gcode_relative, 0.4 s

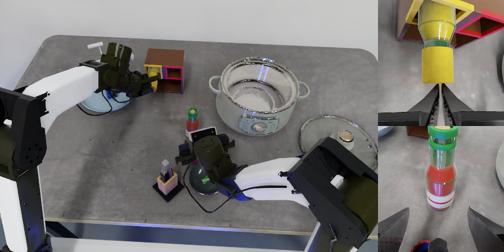R 353 -43 58, 81 29 -50, 34 -94 0, 63. L 501 110 100, 48 -41 -77, -2 -89 46, 0. Camera -78 -30 726, 58 2 -81, 5 -100 1

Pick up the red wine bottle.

T1 G91 G1 X0.0 Y0.0 Z0.0 A0.0 B0.0 C0.0 S63.9
T2 G91 G1 X11.3 Y-0.2 Z-0.3
